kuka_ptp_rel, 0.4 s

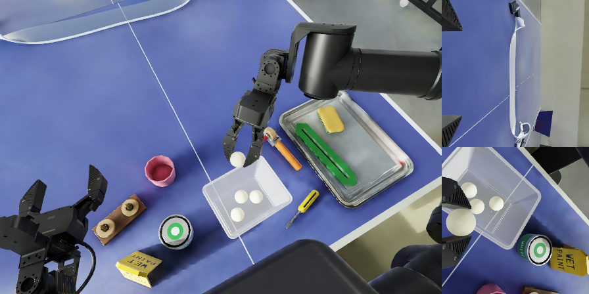R joints -98 -67 100 -116 -32 8 80, 345 -147 176, -30 38 -88, 79 62 0, 39. L joints 7 7 14 -157 14 70 -10, 476 226 232, 95 -17 -28, -16 -99 3, 108. Camera 145 5 756, 39 -20 -90, -45 -89 0

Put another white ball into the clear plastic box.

R: PTP_REL {A1 1.90, A2 -1.64, A3 2.37, A4 -17.52, A5 11.82, A6 2.30, A7 -1.28}
R: GRIP(28.1)
